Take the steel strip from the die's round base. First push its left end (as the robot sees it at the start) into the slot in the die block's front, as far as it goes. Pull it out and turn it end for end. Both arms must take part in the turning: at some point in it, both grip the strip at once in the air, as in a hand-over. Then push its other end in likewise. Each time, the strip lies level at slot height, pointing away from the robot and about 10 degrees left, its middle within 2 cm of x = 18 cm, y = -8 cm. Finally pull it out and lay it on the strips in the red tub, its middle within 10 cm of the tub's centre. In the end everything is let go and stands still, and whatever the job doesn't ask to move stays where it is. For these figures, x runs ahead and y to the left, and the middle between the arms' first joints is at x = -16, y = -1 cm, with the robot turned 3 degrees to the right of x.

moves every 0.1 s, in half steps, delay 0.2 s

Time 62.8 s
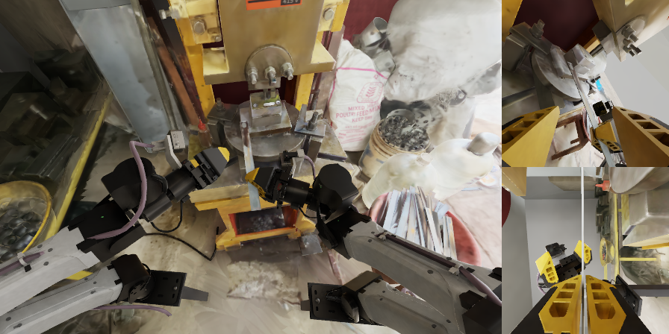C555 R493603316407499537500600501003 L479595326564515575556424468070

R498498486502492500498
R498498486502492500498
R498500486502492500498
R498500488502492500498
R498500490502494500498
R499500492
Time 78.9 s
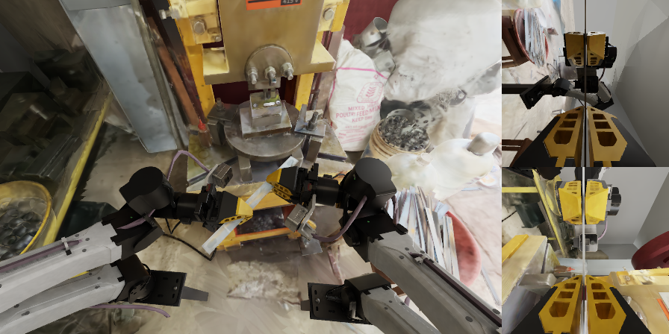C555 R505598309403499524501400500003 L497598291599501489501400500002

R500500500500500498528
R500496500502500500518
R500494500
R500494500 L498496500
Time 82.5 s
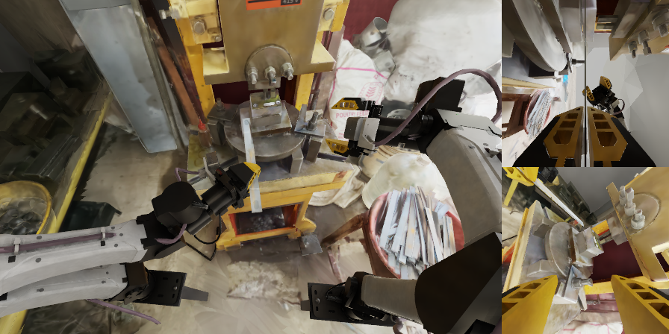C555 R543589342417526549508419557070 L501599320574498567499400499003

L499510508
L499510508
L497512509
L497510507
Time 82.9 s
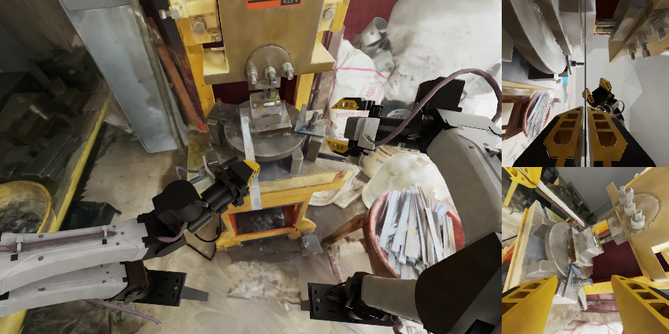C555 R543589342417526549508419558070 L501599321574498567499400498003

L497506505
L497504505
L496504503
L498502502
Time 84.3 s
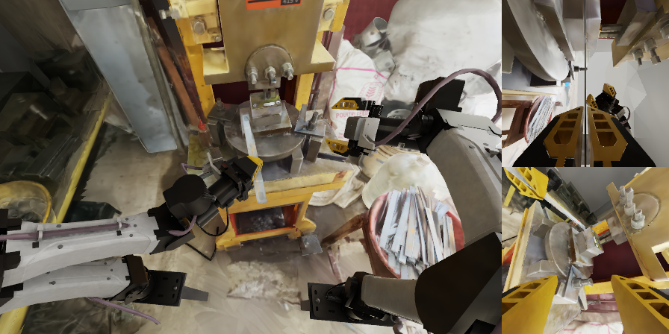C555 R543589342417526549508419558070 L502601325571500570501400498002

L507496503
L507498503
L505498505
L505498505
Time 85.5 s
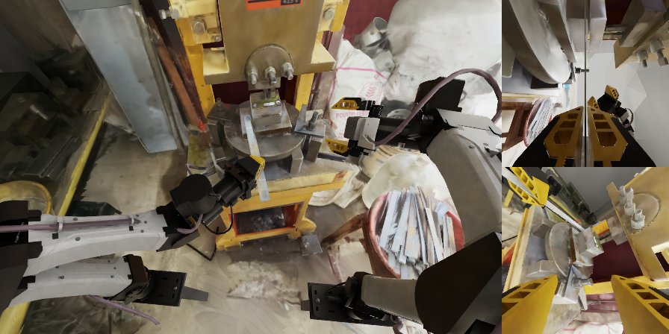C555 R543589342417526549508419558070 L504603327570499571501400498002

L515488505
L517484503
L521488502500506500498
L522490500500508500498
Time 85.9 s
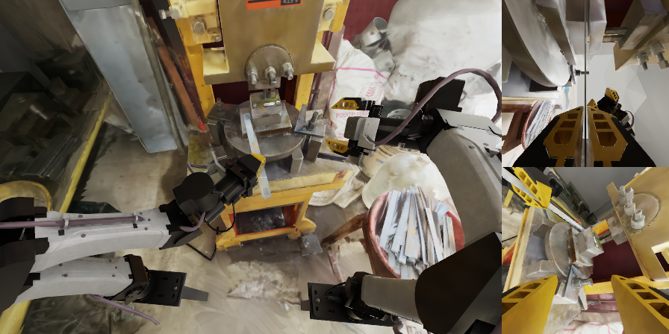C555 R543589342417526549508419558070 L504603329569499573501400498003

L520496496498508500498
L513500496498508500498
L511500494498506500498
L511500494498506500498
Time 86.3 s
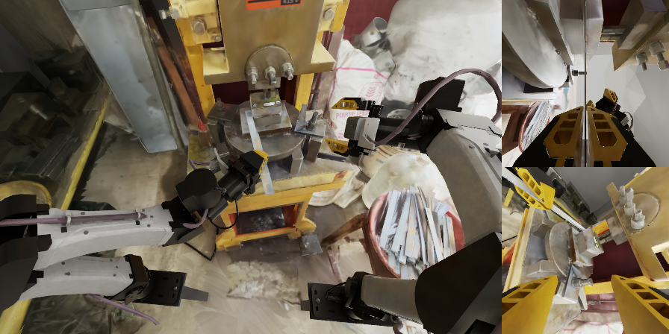C555 R543589342417526549508419558070 L506601330569498573500400498003

L509500496
L509500494
L507500495
L506500497
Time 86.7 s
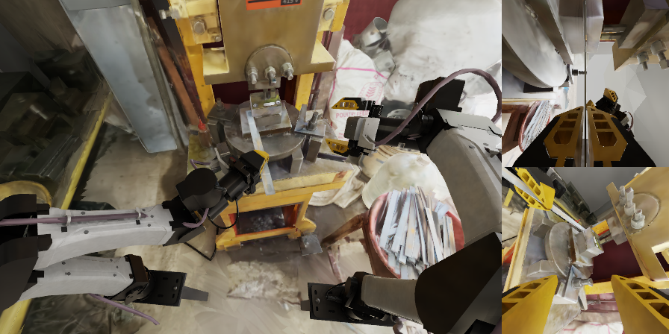C555 R543589342417526549508419558070 L506601330569499572500400498003

L504500497
hold
hold
hold
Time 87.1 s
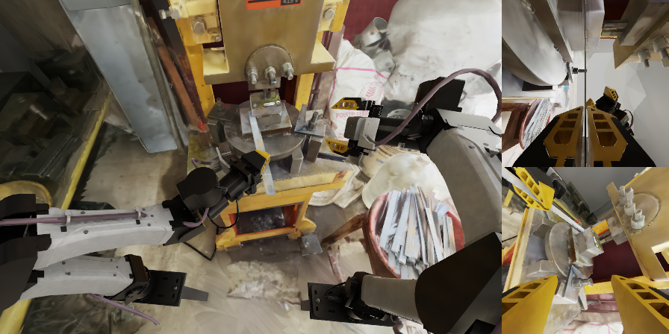C555 R543589342417526549508419558070 L507601330571499571500400498003

L508498511
L516496521
L522496533
L521496535
L513498526
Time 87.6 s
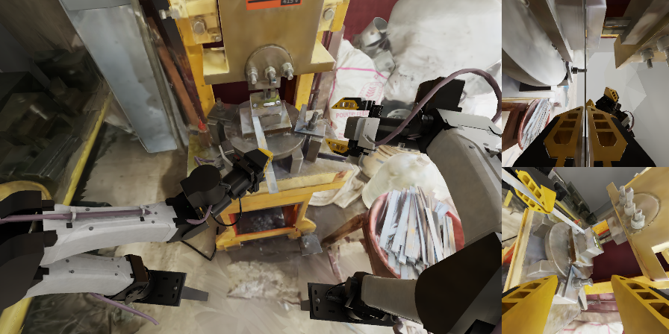C555 R543589342417526549508419558070 L509601331571499570500400499003

L510498523
L510498521
L510500523
L505500517
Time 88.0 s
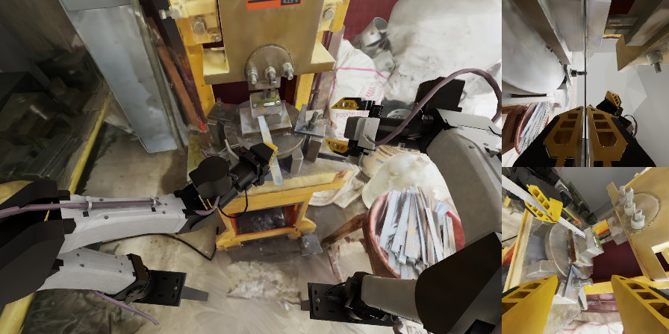C555 R543589342417526549508419558070 L512601336571499570500400499003

L503500516
L503500518
L503500516
L501502516
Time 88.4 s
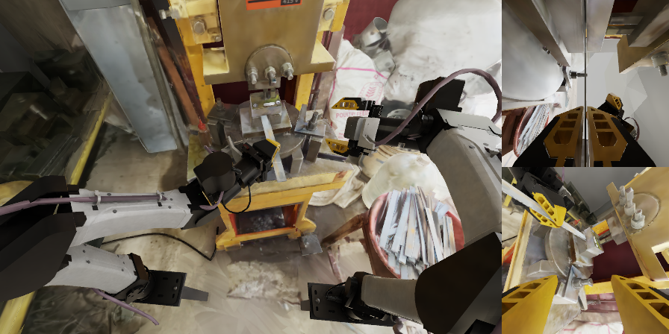C555 R543589342417526549508419558070 L514601338571500570500400499003

L499502516
L499500516
L497500517
L497500517
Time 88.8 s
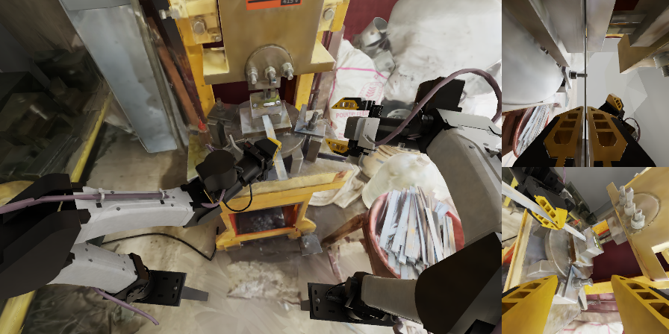C555 R543589342417526549508419558070 L515601339572500570500400499003

L497500515
L497500517
L497500515
L497500515
L497500515
L497500517
L495500515
L495500515
L495500515
L495500515
L496502503502500500498
L498502488502504500498
L500502476
L500504465
L500506453
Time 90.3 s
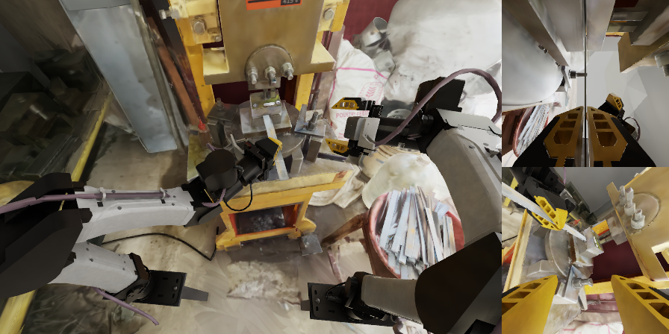C555 R543589342417526549508419558070 L515601339572499569500400499002

L500506443
L496504436
L494504436
L494502432
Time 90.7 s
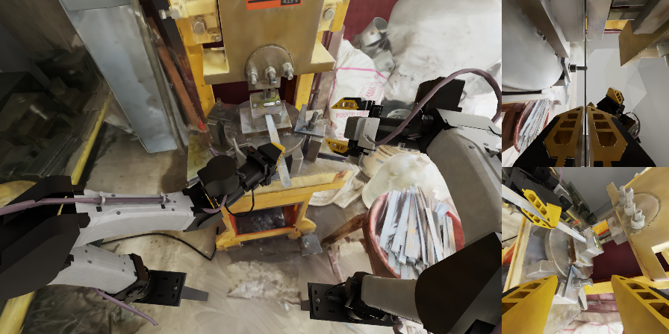C555 R543589342417526549508419558070 L517601334574499567500400499002

L491502430
L480500422500504500498
L467498419500512500498
L450496428500524500498
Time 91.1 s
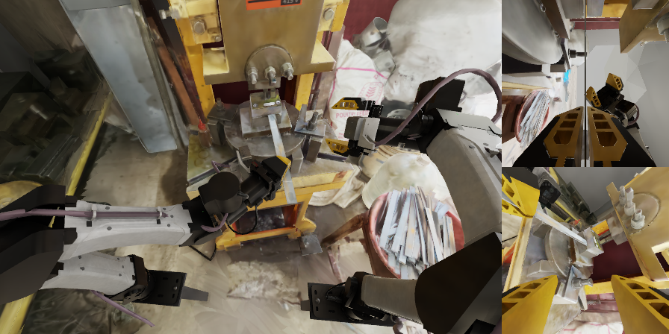C555 R543589342417526549508419558070 L519601323575499566500400498002

L445498435500536500498
R480502479510496498500 L449502440500544502498
R458504459518490499500 L454506445500546502498
R447508441518488499500 L462508446500544502498
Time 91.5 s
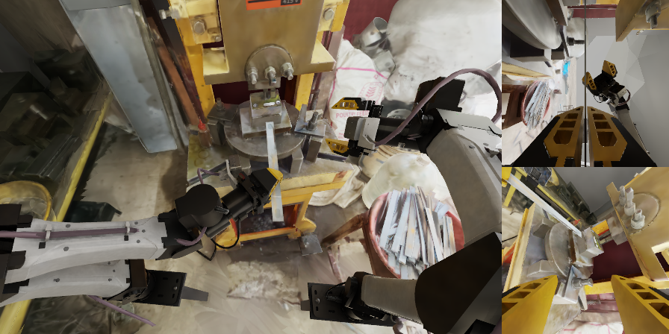C555 R543589342417526549508418557070 L512599314582499557500400499003

R437512430516484499500 L465512443500546502498
R435514431516482499500 L463512444498546502498
R440520436514484499500 L464514446499544504498
R439520434516484499500 L463512442500546502498
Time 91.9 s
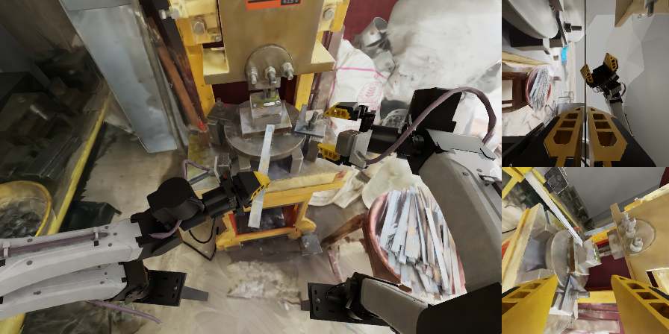C555 R536588335414521547502410545070 L506598309591499540499400499003

R439522432516486499500 L462512438500548502498
R443524435512486500500 L465518439499544504498
R444526437510488498500 L462518438499546504498
R447528443509490496500 L461516440498546502498
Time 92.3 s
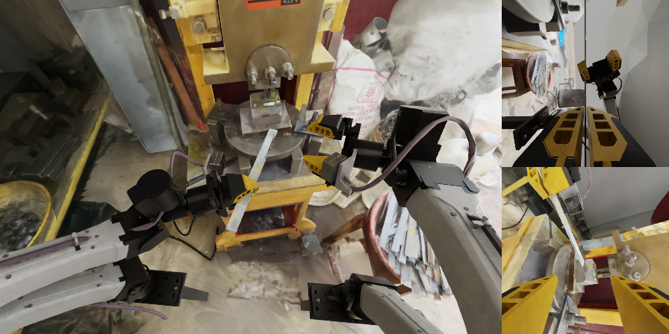C555 R525588324410516540497405530070 L499597305597499523499400499003

R450530448509492496500 L461518442498544502498
R470528471506500497500 L474520448497536505498
R478530480501502496500 L477522451497530505498
R479530484501504496500 L478518459498526502498
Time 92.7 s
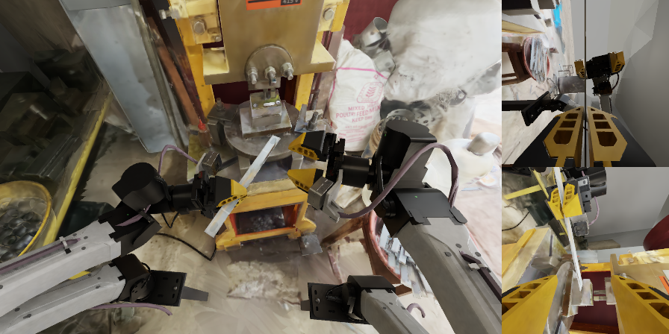C555 R516588314406512532494402518070 L494596300600499505499400499003

R478528482503502495500 L477514465500522502498
R483526485504504497500 L480518469498520502498
R486528490502506498500 L482516471498518502498
R489528494499506496500 L483516475498514502498
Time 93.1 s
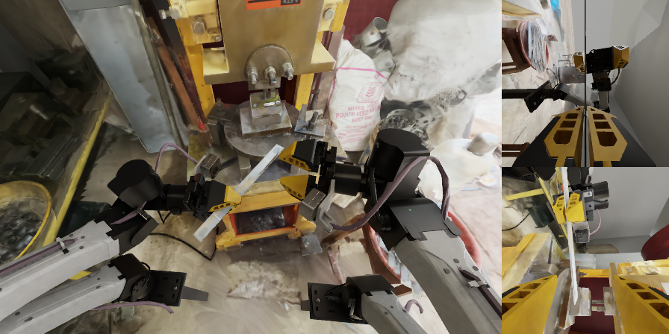C555 R511588309405511529492401513070 L491596296600499493499400499003

R489528496499506496500 L486514476498512502498
R491526496499506496500 L486514478498510500498
R491526494501506496500 L486512480500510500498
R493524497502506498500 L487514484500508500498
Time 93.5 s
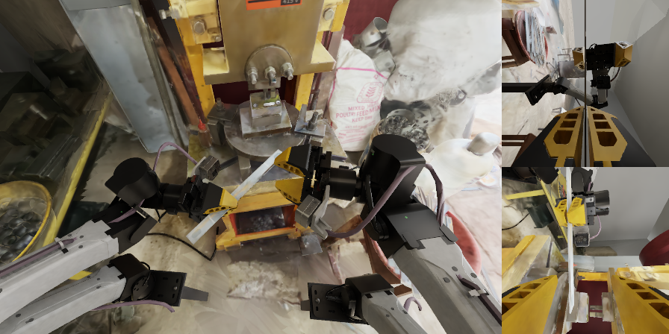C555 R509589307404511527492401510070 L489596294599500486500400500003

R498526502500506498500 L491516485498506502498
R501526506497508496500 L494516487
R501526506495508497500 L494514489
R501526506495508497500 L494512491
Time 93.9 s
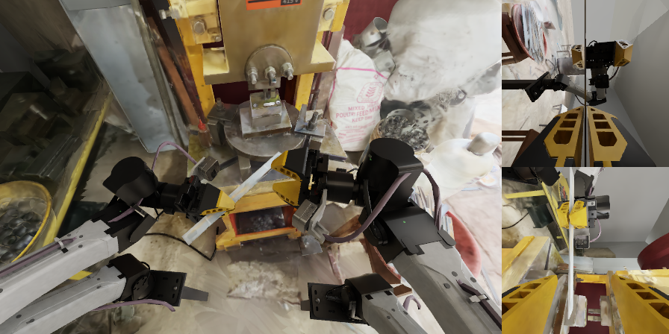C555 R508589306404510526491401507070 L488596293598500483500400500003

R503524506495508497500 L495512493
R503518506498506498500 L497514494
R501512504 L497512496
R500508502 L500508498
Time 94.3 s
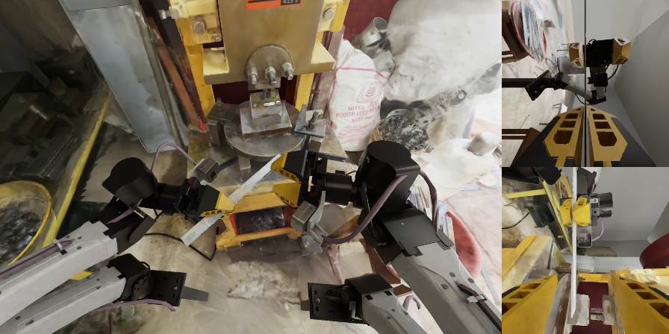C555 R508591306405511528491401509070 L488597292598500482500400500003

hold
hold
hold
hold
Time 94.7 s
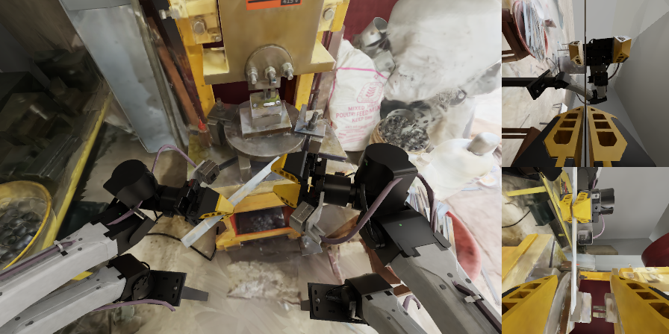C555 R508592306405512530490401509070 L488598292598500482500400500003

hold
R485512505508500509500
R469522510515500516500
R475530507500500512500
R476534514489504508500
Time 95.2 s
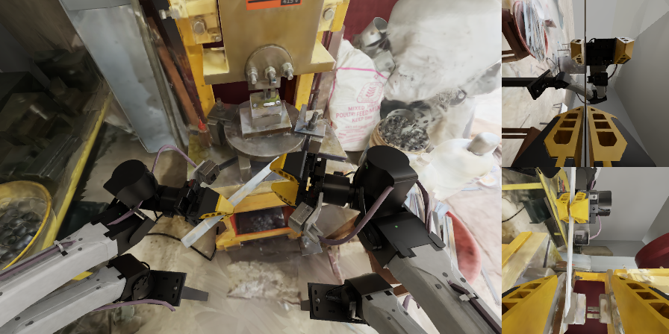C555 R506591306404505529494400499070 L488598292598500482500400500003

R475524519493506507500
R473520519495506507500
R483518517492506503500
R487514517494506501475
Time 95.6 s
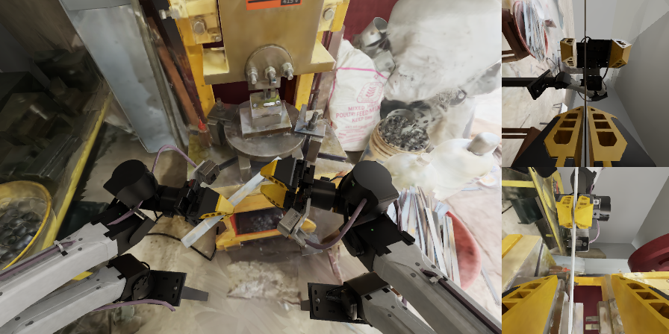C555 R501594307404499527500400496070 L488598292598500482500400500003

R486510515496506499475
R484508513498504498488
R484506515
R484502515
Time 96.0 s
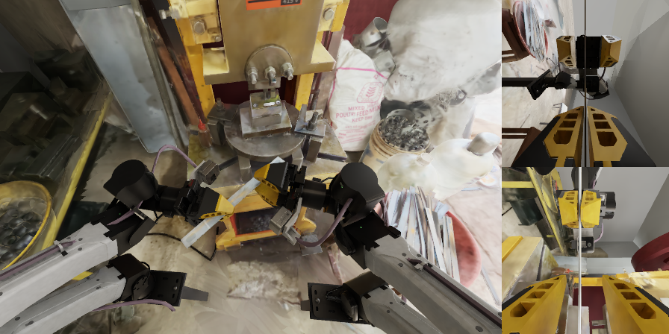C555 R498597308404499528501400500046 L488598292598500482500400500003

R484500515
R488496514
R494492513
R498490511
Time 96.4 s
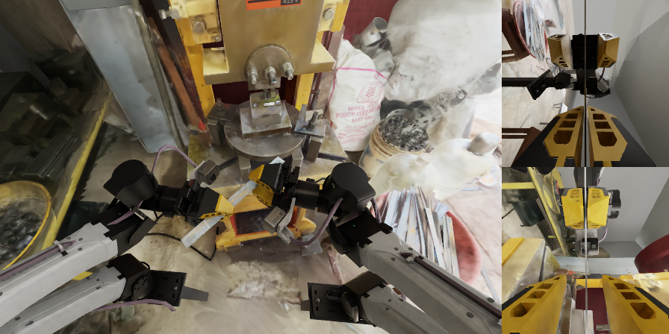C555 R495599309404500528500400501046 L488598292598500482500400500003

R497488509
R497488509
R497488507
R499486506
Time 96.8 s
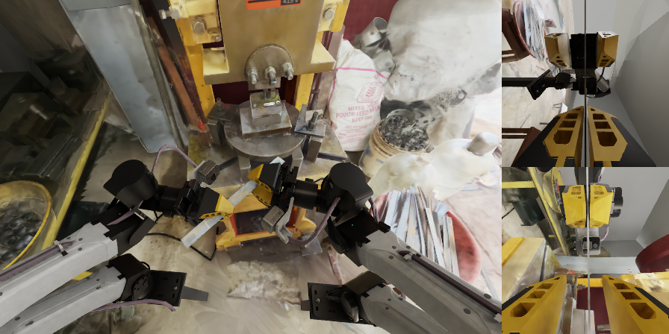C555 R495600309404501529500400502046 L488598292598500482500400500003

R499484504
R499484504
R499488504
R498494502
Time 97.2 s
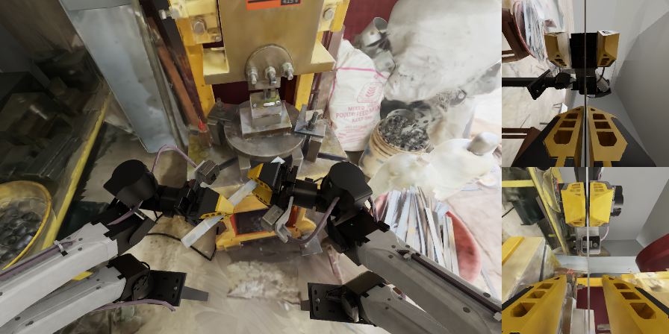C555 R495599310404500530500400501046 L488598292598500482500400500003

hold
hold
hold
R500500500500500500460
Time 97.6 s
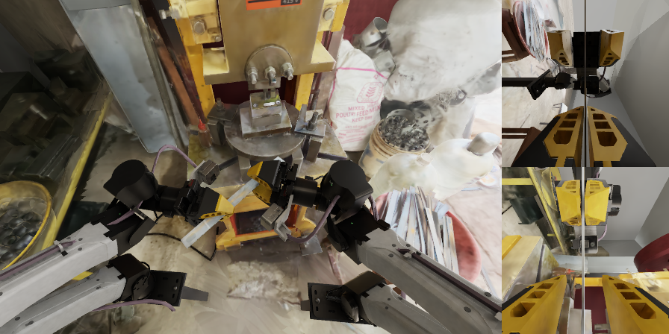C555 R495598310405500530500400500046 L488598292598500482500400500003

R500500500500500500460
R500500500500500500477
hold
hold
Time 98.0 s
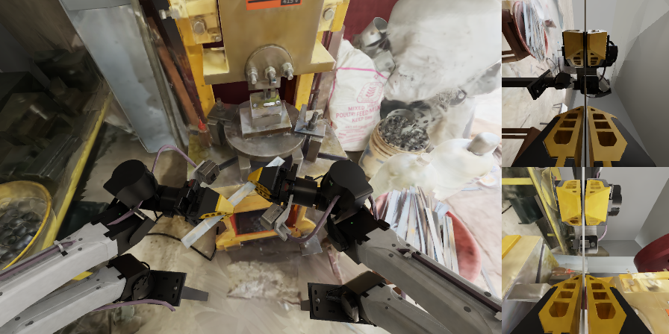C555 R495598310405500530500400500003 L488598292598500482500400500002

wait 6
L500500500500500500528
L500500500500500500528
L500500500500500500518
hold
hold
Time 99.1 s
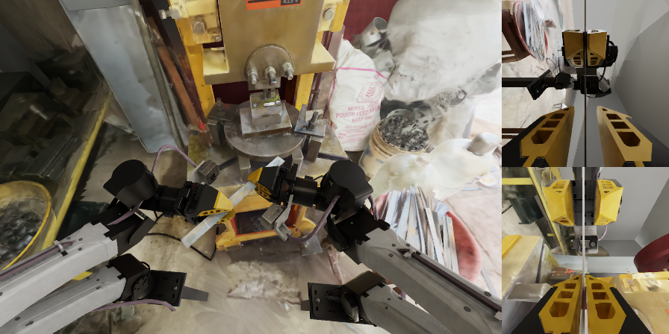C555 R495598311405500530500400500002 L488598292598500482500400500029

hold
L471498507500486500540
L442498517500470500540
L428486529504460497519
L430476539506456497500
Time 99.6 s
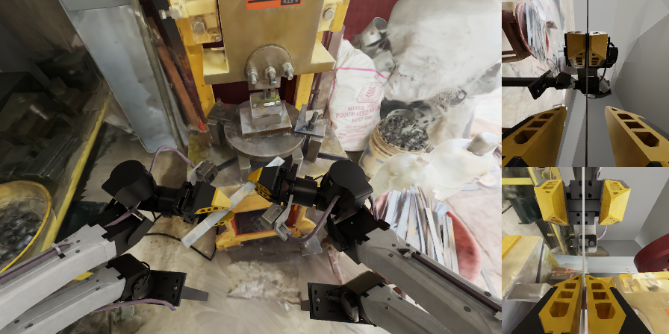C555 R495598311405500530500400500002 L485598293599501486501400502060

R526504518497508496498 L445474545502462500500
R549508536493516493498 L455472545500468500500
R568504549494522491498 L464462547502470500500
R548494532501514494498 L475458531508480499500
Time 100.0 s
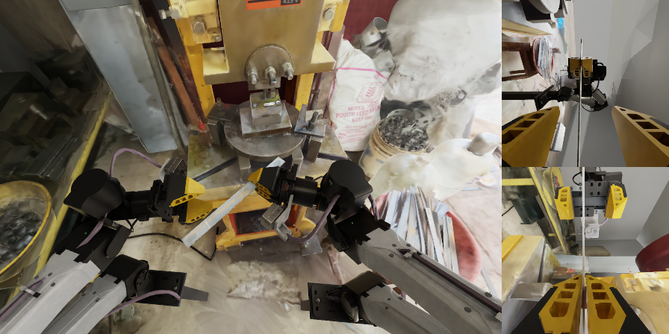C555 R496600312405502532499400503002 L474596299599500510500400501070

R549492524499512494498 L475456531510480498500
R559496524495514495498 L470456538508476499500
R575496533493518493498 L463452545506470499500
R550492519499510496498 L474458533506478499500
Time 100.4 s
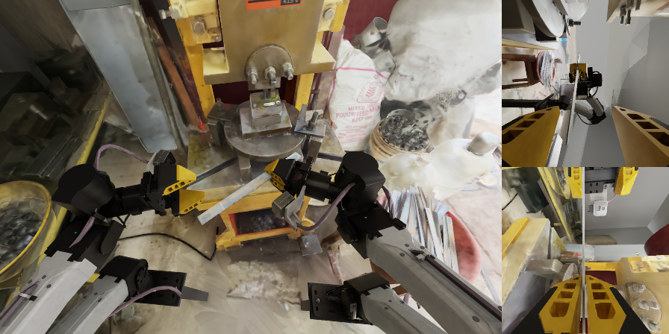C555 R506601319411509544494401509002 L470593304598501522500400501070

R550492515498510498498 L485470519506486499500
R561498513491512497498 L494478509504494499500
R575498519487518498498 L495480505
R578494516490520500498 L497480505
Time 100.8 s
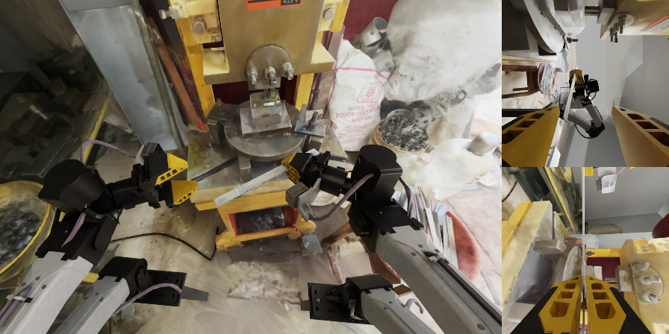C555 R517602324417515553493402516003 L466590309595500531500400500070

R580492514488520502498 L497480505
R569494510489516504498 L497484505
R570492506489516506498 L498492502
R574496503485518509498
